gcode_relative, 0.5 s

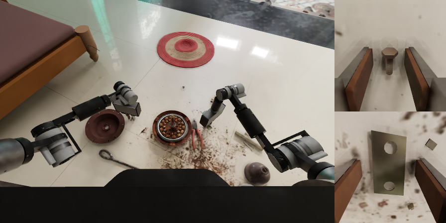R 592 -247 15, 0 0 -100, 65 -76 0, 45. L 643 224 13, 0 0 -100, -27 -96 0, 26. Base. Camera 136 1 878, 54 0 -84, 0 -100 0

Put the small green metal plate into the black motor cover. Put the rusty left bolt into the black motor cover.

T1 G91 G1 X-0.2 Y0.1 Z-3.5 A0.0 B0.0 C0.0 S45.5
T2 G91 G1 X0.0 Y0.3 Z0.2 A0.0 B0.0 C0.0 S26.3
